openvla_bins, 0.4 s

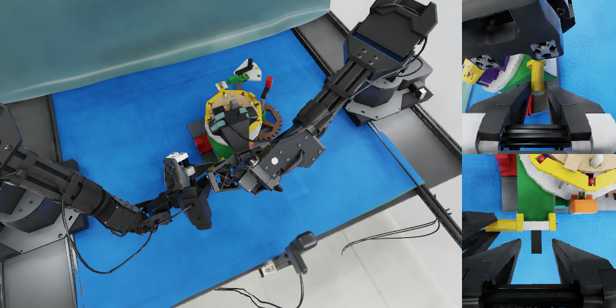R 11 29 613, -19 -1 98, 92 -36 18, 35. L -48 36 623, 64 -44 63, 28 90 34, 13. Camera 646, 2 -46 -89

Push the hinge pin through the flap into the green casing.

129 127 118 128 128 128 145 128 128 128 128 128 128 0
